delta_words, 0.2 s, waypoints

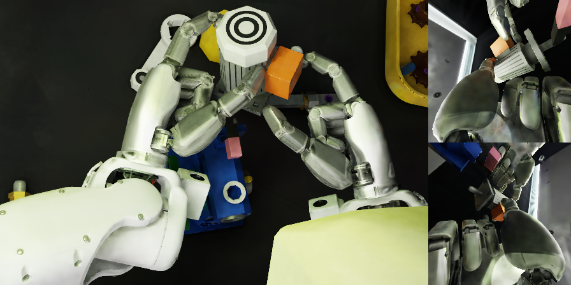R 246 664 279, -89 12 44, -45 0 -90, 53, tips -53 -66 201, -49 -128 201, -22 -77 100, -1 -79 92, 17 -86 81. L 187 630 302, 85 -26 45, -39 26 88, 54, tips -52 67 199, -52 134 200, -20 76 100, 0 78 94, 19 84 83. Camera 900, 23 93 30, 97 -24 0

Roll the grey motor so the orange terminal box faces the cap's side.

R left 4 away 2 tipaway 0 open 19t498504500i498495500 L left 1 away 1 tipaway 0 close 44i500499500m500500500
